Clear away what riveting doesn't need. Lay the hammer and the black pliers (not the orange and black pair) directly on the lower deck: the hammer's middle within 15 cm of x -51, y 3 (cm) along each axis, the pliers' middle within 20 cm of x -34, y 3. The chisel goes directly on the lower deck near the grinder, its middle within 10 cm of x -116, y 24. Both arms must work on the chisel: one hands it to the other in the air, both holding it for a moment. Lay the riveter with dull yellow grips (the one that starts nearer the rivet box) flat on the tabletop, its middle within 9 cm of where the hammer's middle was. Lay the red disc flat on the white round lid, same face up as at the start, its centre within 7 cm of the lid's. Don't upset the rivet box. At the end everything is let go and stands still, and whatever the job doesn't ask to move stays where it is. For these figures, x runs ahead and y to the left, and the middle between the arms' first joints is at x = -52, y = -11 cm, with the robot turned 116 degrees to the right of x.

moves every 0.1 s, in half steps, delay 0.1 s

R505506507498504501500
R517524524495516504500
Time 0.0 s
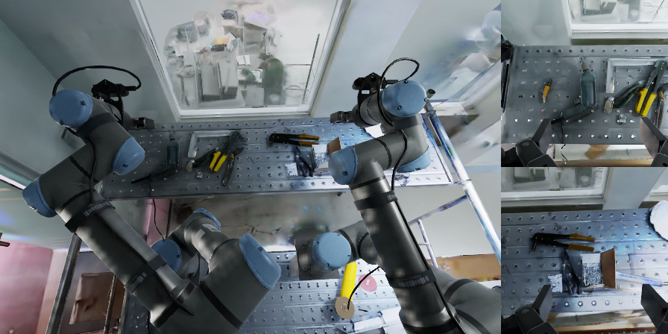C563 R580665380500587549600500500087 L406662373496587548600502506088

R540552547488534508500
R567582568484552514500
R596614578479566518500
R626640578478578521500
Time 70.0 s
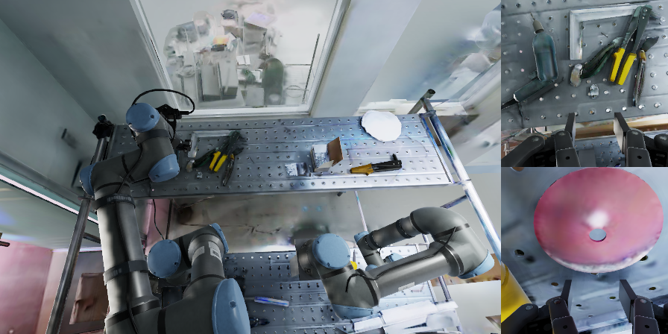C563 R655876249479587455592501460049 L433695371501596527600500495042

R500506500
R500504500
R500504500
R500504500
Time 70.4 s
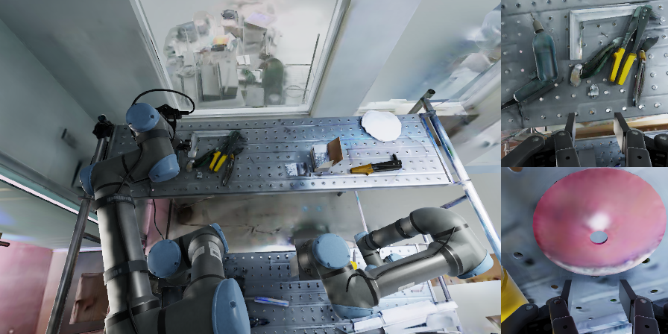C563 R655877249479587455592501460049 L433695371501596527600500495042

R502506499
R502506499
R502504499
R500504500
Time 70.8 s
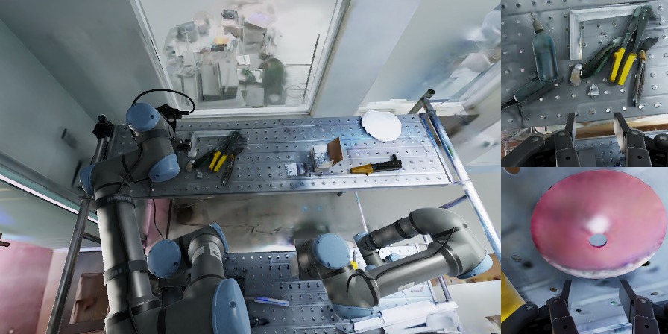C563 R655878249479587455592501460049 L433695371501596527600500495042

hold
R500504500
hold
R500504500
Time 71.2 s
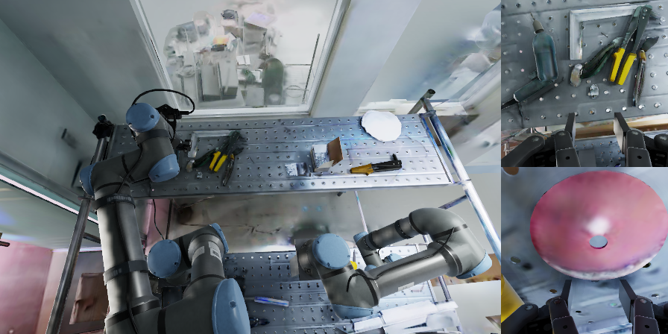C563 R655879249479587455592501460049 L433695371501596527600500495042

hold
R500504500
hold
R500504500
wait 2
R500500500
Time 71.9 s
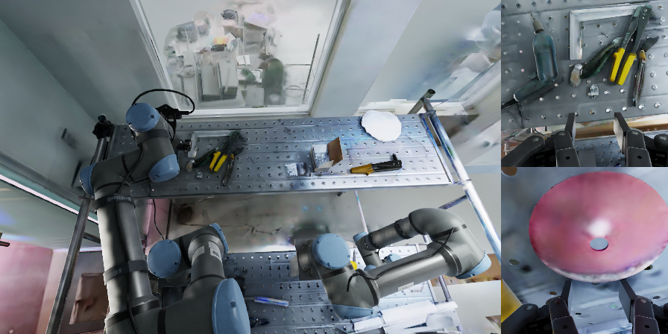C563 R655879249479587455592501460049 L433695371501596527600500495042

R500500500
hold
R496498499
hold
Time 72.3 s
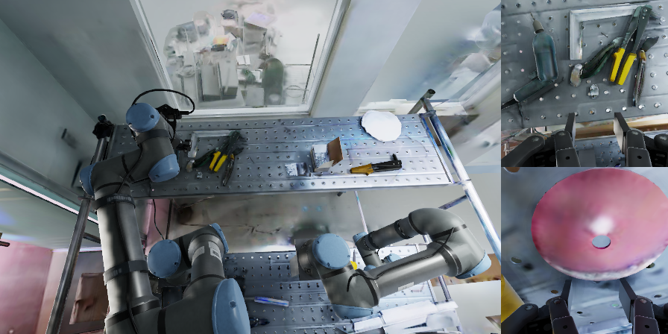C563 R655879249479587455592501460049 L433695371501596527600500495042

hold
hold
hold
hold
R503498501
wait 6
R502500506
R503500509
R508500516
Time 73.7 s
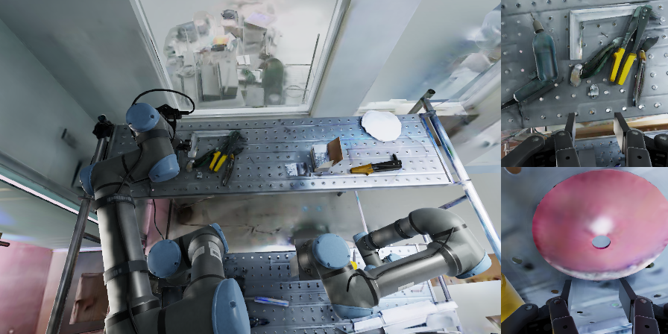C563 R655879249479587455592501460049 L433695371501596527600500495042

R511500519
R513500525
R514500527
R514500529
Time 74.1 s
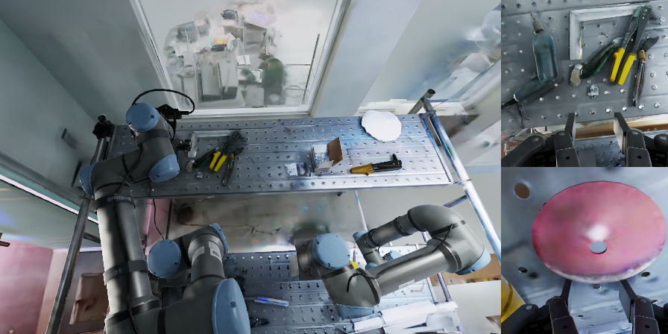C563 R657879253479587455592501460049 L433695371501596527600500495042

R514502527
R514502527
R514502527
R513500531
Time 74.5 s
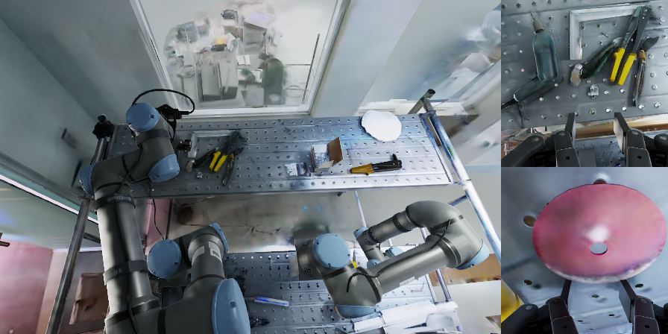C563 R659879258479587454592501460049 L433695371501596527600500495042

R513502531
R513502529
R514502527
R500500500
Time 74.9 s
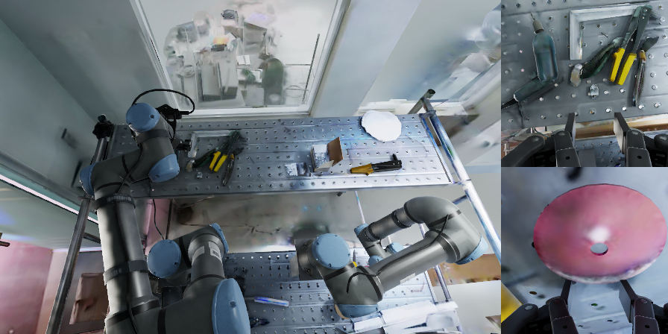C563 R660878262479586454592501460049 L433695371501596527600500495042

R500500500
R492496488
R495500491
hold
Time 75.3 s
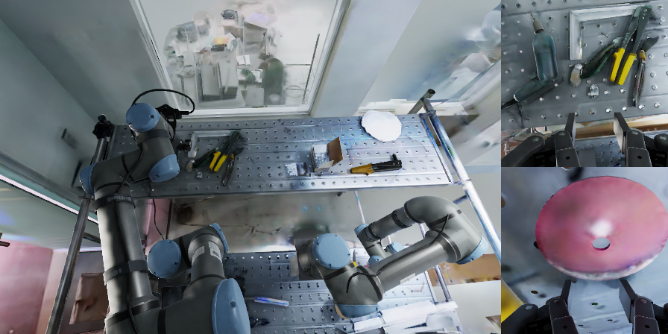C563 R660878262479587455592501460049 L433695371501596527600500495042

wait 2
R501502497
R502504493
R504504492
R502504493
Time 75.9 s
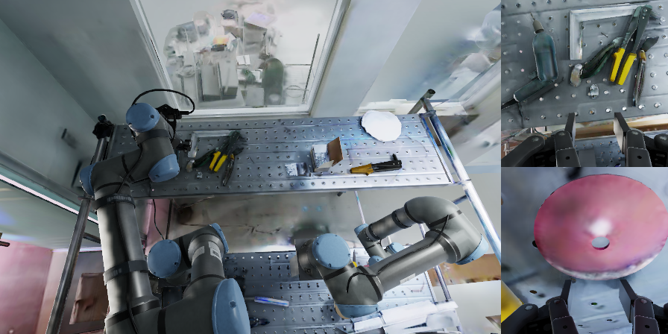C563 R661878261479587455592501460049 L433695371501596527600500495042

hold
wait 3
R501500504
R503500508
R505500515
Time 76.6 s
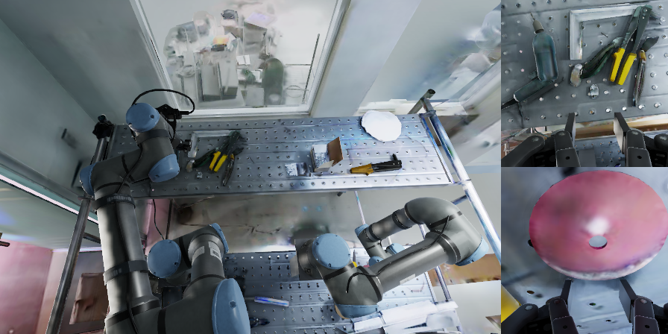C563 R661879261479587455592501460049 L433695371501596527600500495042

R509500518
R512498523
R513498525
R514498527
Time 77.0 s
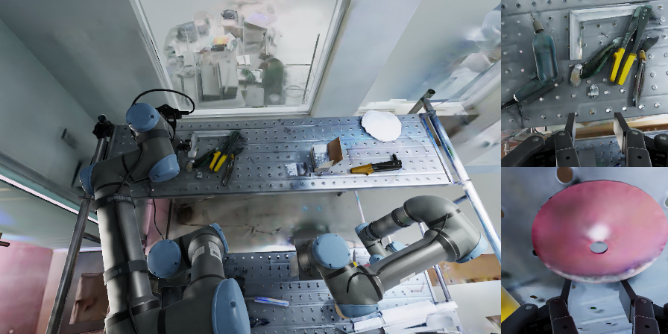C563 R662879264479587455592501460049 L433695371501596527600500495042

R514498527
R514498527
R514498527
R514498527
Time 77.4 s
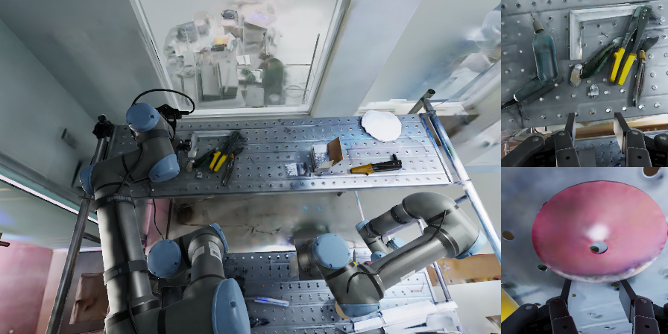C563 R664879269479587455592501460049 L433695371501596527600500495042

R514498527
R514498527
R512500528
R514498527
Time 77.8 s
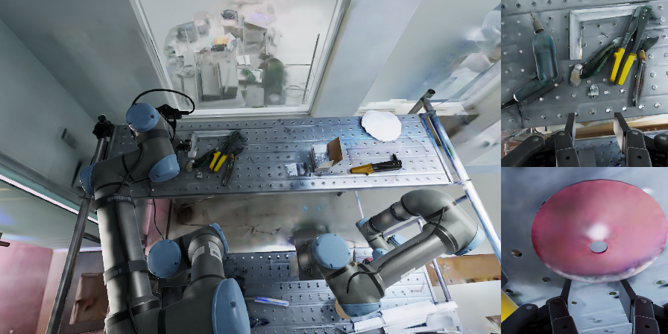C563 R666879273479587455592501460049 L433695371501596527600500495042

R514498527
R514498527
R512498528
R512498528
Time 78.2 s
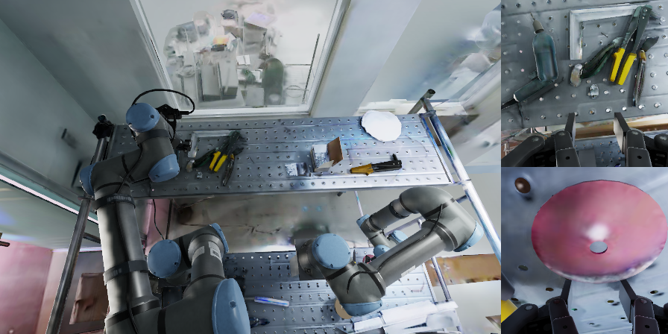C563 R668879277479587455592501460049 L433695371501596527600500495042

R514498527
R514498527
R514498527
R514498527
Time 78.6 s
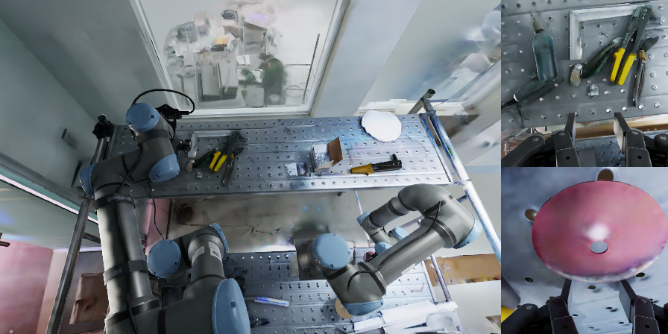C563 R670879282479587455592501460049 L433695371501596527600500495042

R514498527
R512498528
R512498528
R514498527
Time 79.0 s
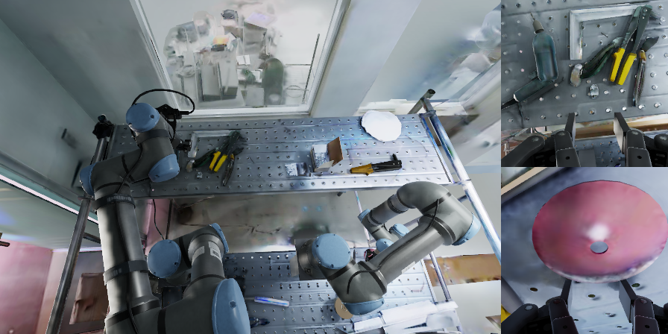C563 R671879286479587455592501460049 L433695371501596527600500495042

R514498527
R514498527
R512498528
R512498528
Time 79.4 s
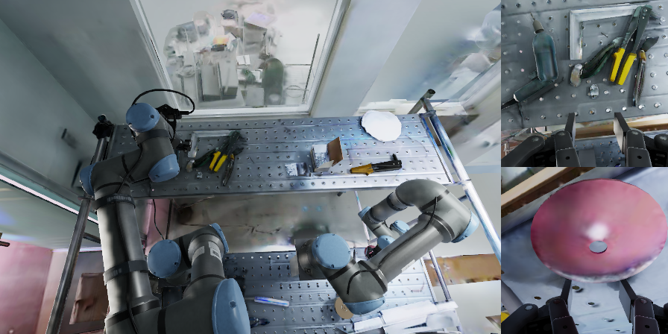C563 R673879290479587455592501460049 L433695371501596527600500495042

R512498528
R513498525
R512498523
R509498518
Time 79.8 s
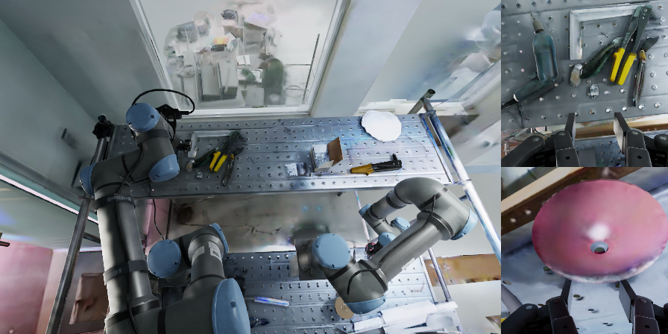C563 R675879294479587454592501460049 L433695371501596527600500495042

R507498514
R504486505505498502500
R503476501510496505500
R508456504519490512500
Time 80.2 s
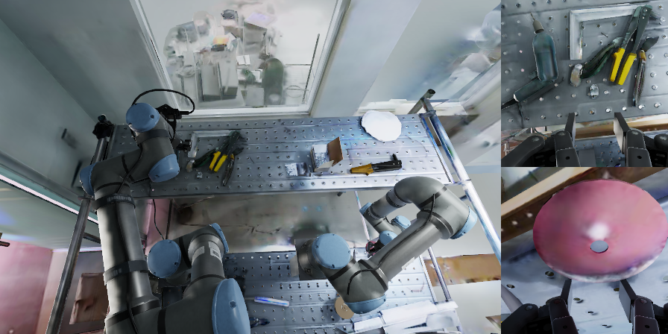C563 R676877295478587457592504461049 L433695371501596527600500495042

R515444512527488516500
R531434527533486520500
R536434536535486520500
R545434543537484521500
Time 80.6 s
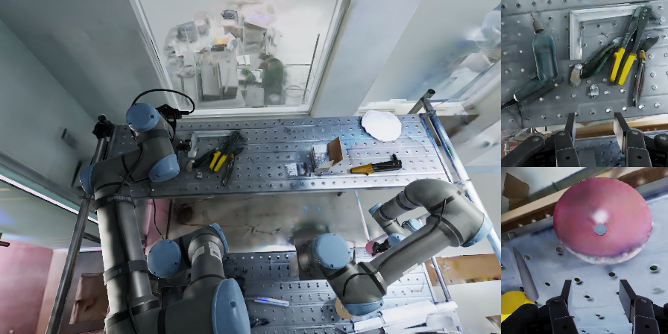C563 R680867299471591471593521471049 L433695371501596527600500495042

R543434544537484521500
R546434545537484521500
R543434544535484520500
R545434543535484520500
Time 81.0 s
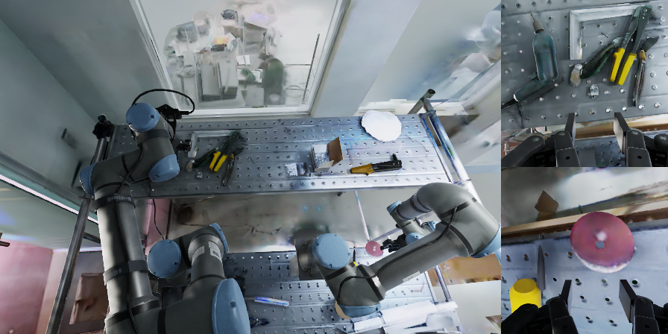C563 R687855307460591489591539488049 L433695371501596527600500495042

R545434543535484521500
R531456527524492513500
R515480512510496505500
hold
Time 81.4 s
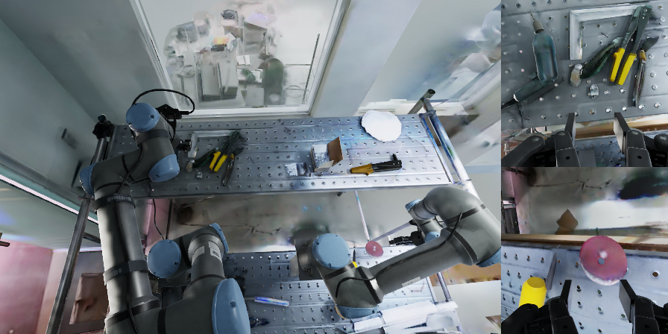C563 R693847312452588500588548500049 L433695371501596527600500495042

hold
R501498504
R501498504
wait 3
R501504504
R505520509500498506500
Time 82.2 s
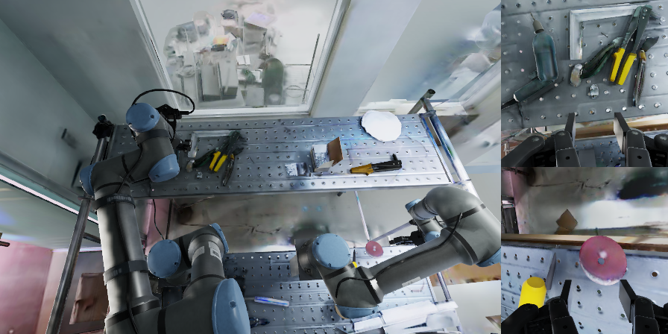C563 R693847312452588500588548500049 L433695371501596527600500495042

R508544516499494515500
R506566523496488525500
R502578529496486529500
R496582529496486531500
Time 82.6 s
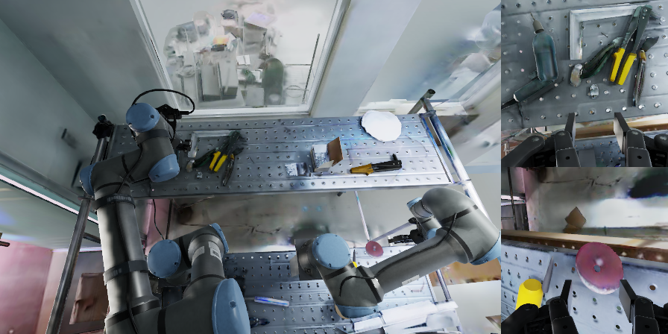C563 R695856316442581495581558505049 L433695371501596527600500495042

R488584526497486533500
R480578522497486533500
R477570519497486533500
R473556514497490529500
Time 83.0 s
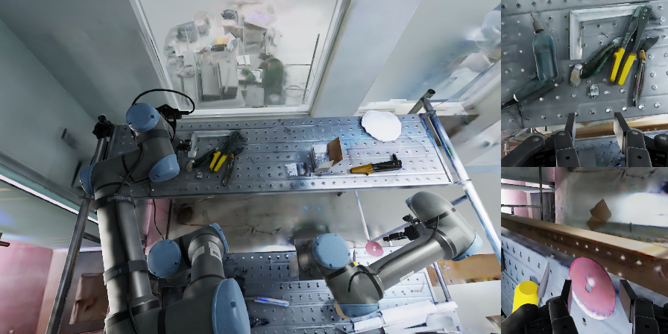C563 R694868321429570489569572509049 L433695371501596527600500495042

R476542509497492522500
R480526503498496513500
R489514500500498506500
R495506498
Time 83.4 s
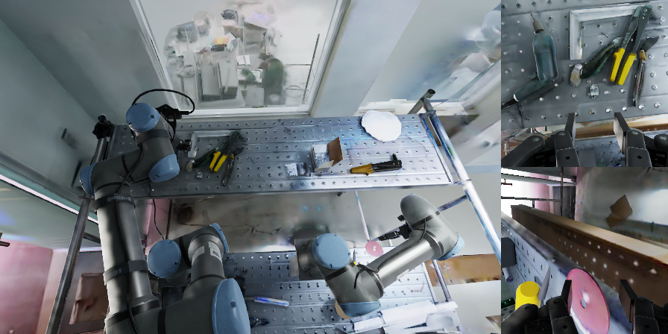C563 R690875322421560485559580511049 L433695371501596527600500495042

R497504497
R497502497
R495502498
R497502497
hold
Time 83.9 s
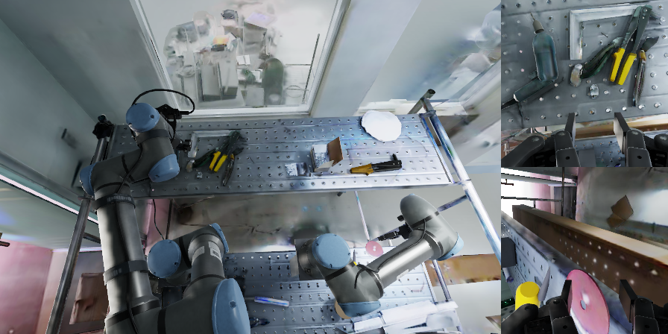C563 R690875322421560485559580511049 L433695371501596527600500495042

hold
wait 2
R492506494499498503500
R486510490499496503500
R480514486499494503500
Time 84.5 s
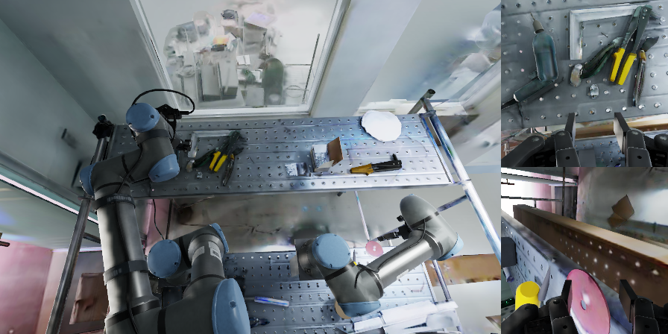C563 R689876322421559484558581511049 L433695371501596527600500495042

R481514488501494502500
R481514488501494502500
R480514486499494503500
R478514487499494503500
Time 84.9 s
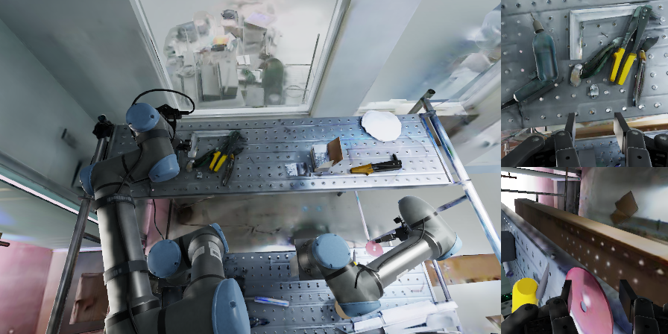C563 R685879319421558481556582514049 L433695371501596527600500495042

R480514486499494503500
R487508492501496502482
R495502498500498500482
R499498503500498500469
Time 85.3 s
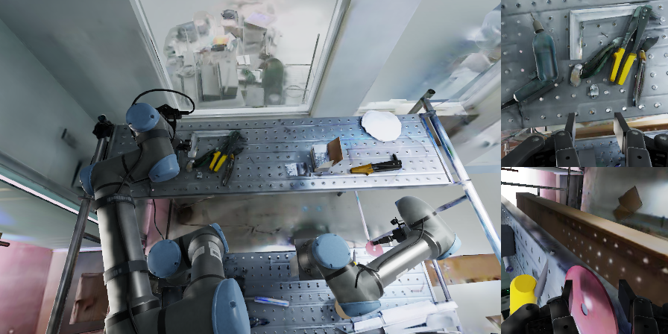C563 R683881317420557479555582515033 L433695371501596527600500495042

R501496502500500500484
R503494503500500500475
R503494503500500500486
R503492503500500500481
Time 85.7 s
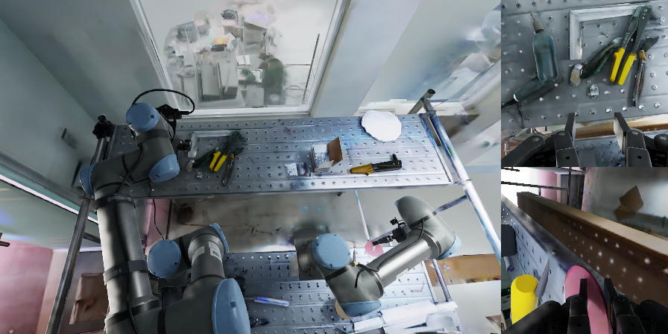C563 R682880317420556479554583515018 L433695371501596527600500495042

R503488503499500498481
R503480503499500498482
R503474501
R503464503502498499485
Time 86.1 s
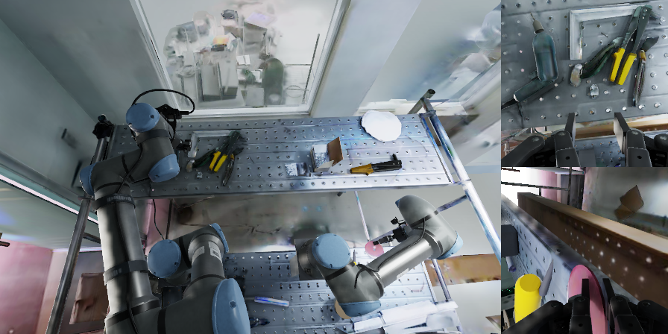C563 R682877317420556479555583514013 L433695371501596527600500495042

R503456503502498499487
R503442503502500499489
R503432503499500498492
R503452503
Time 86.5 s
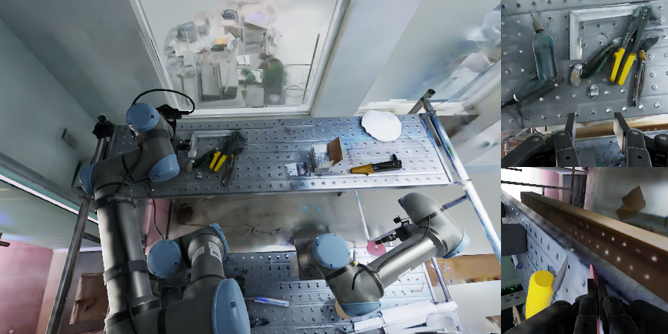C563 R682868317420556479554583515003 L433695371501596527600500495042

R503478503
R501498504
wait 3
R499484485
R494468472501502497496
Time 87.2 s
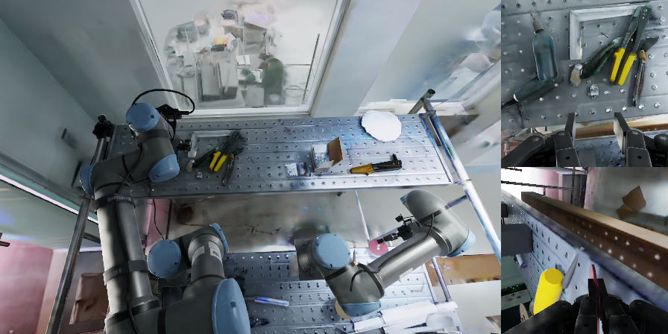C563 R682865317421557478555582515003 L433695371501596527600500495042

R490442448501504496496
R488428436502504493496
R487412422502504493496
R486406418504504492496
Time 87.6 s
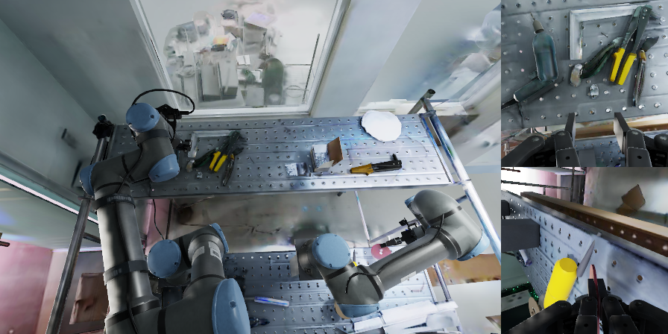C563 R680853306422560481558580514003 L433695371501596527600500495042

R486394426502508493496
R489386438502510493496
R495378462500514494496
R498374475501516496496
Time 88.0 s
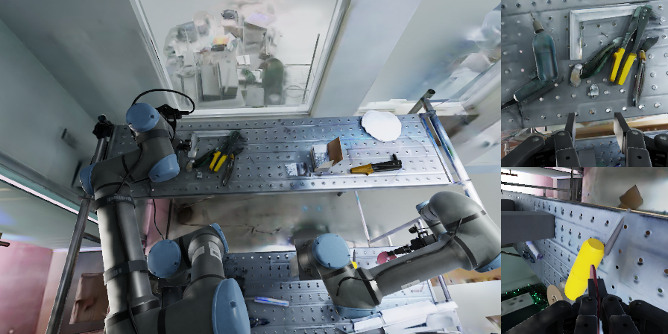C563 R678835295424563485562578512003 L433695371501596527600500495042

R500372500501520496496
R502370512501522496496
R505372521499522496496
R506372523499522498496
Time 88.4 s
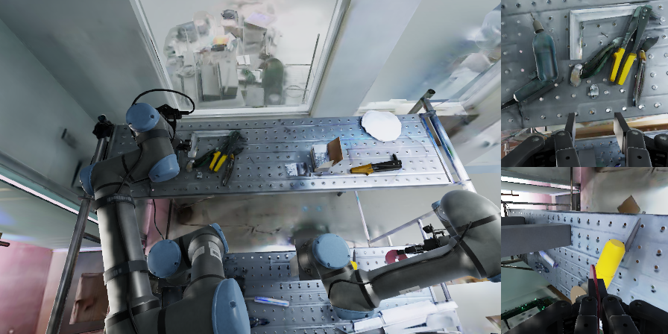C563 R678808296425565496565576503003 L433695371501596527600500495042

R506372523499520498496
R505372526501522497496
R506372528499522498496
R506374530499522498496
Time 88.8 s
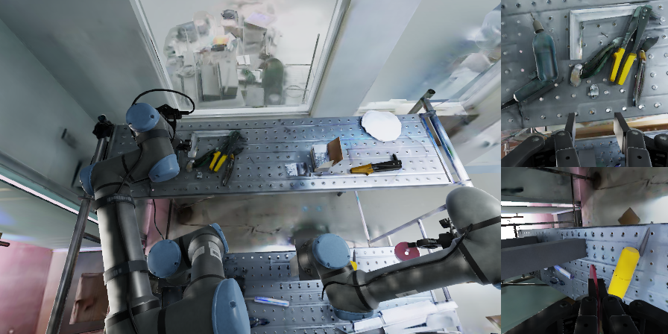C563 R679788300425566504566575495003 L433695371501596527600500495042

R508378542499522498496
R510382552501522496496
R512390570501522496496
R512398581499522496496
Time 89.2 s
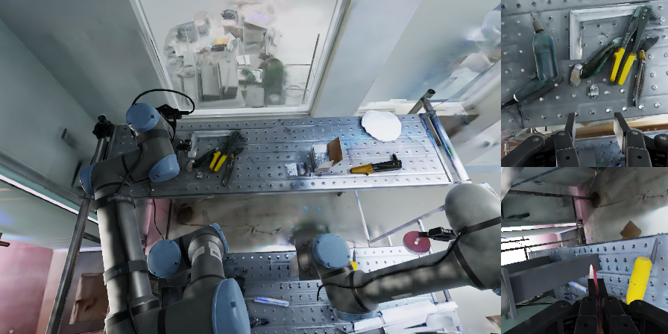C563 R681763310428568516566573485003 L433695371501596527600500495042

R515410595499522498496
R512416600499522498496
R514420605501522497496
R514420605499522496496
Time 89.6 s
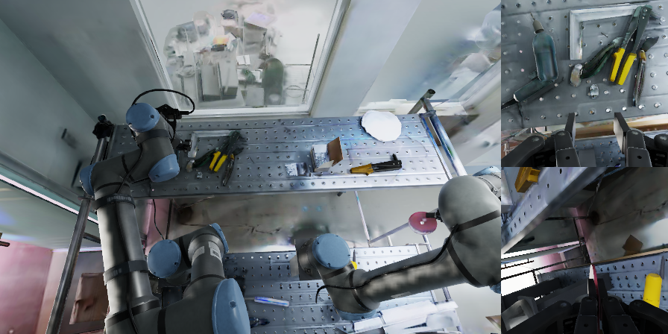C563 R683747328432569525564572475003 L433695371501596527600500495042

R515422603499520496496
R513424602499520496496
R508452563501512497496
R504480528
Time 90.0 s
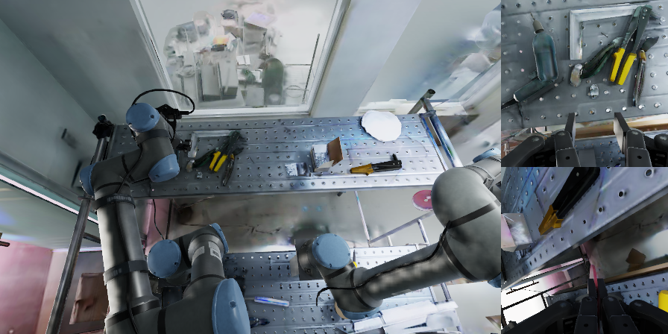C563 R685734345437570533562571467003 L433695371501596527600500495042

hold
hold
R504502505
R512506523497504499496
R523514551494508496496
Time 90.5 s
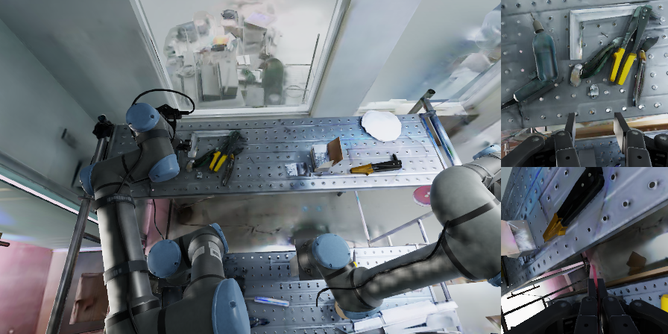C563 R686734347438571533562571467003 L433695371501596527600500495042

R532520584494514494496
R539524609493516492496
R541526632493520492496
R537526652493522492496
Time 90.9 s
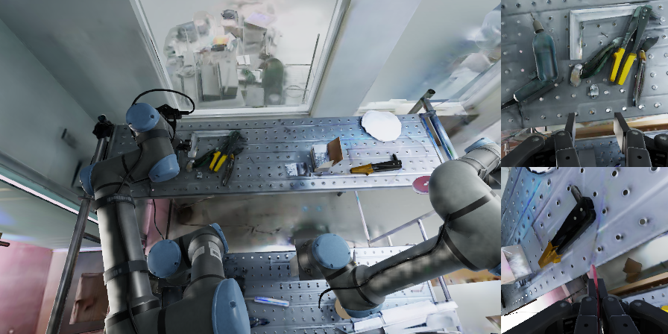C563 R692738365445575536562566457003 L433695371501596527600500495042

R531526670495524493496
R523522683498526494496
R510518690501526496496
R496512692504528499496
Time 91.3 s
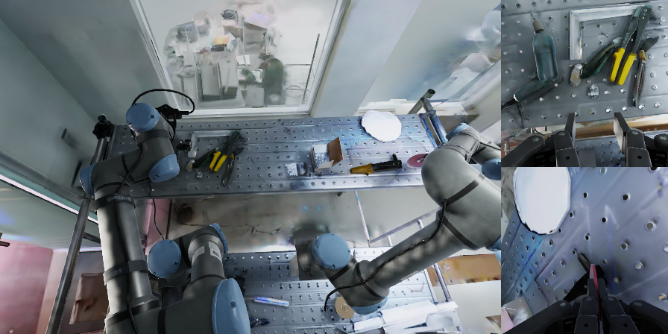C563 R697742398455578543557562446003 L433695371501596527600500495042

R483508691505526502496
R473504681508524504496
R463500670508522506496
R456498651509520507496
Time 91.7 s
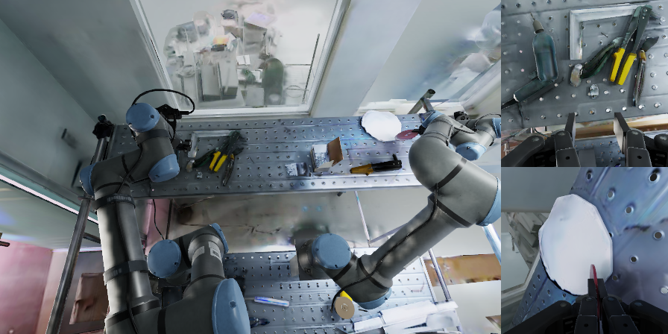C563 R693742431461575553547566441003 L433695371501596527600500495042

R453498631507516508496
R457498605507512508496
R465498576505508507496
R478500546504506505496
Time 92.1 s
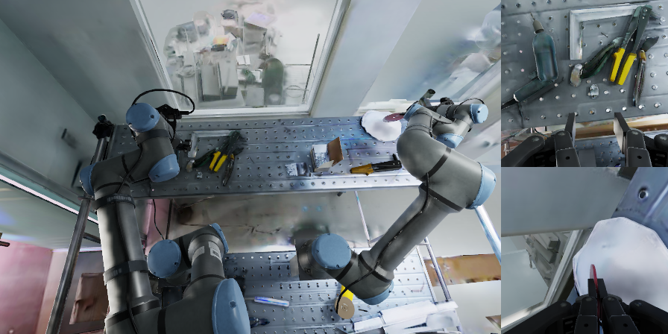C563 R685741452462571560538571440003 L433695371501596527600500495042

R490502520
R498504505
R498504501
R498504501
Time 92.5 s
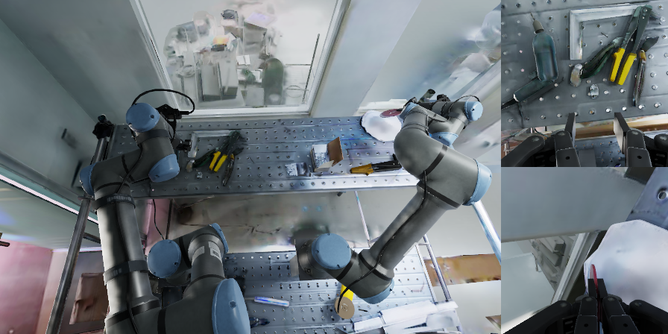C563 R684741455463570561537571441003 L433695371501596527600500495042

hold
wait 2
R500512500
R500524500
R500522500
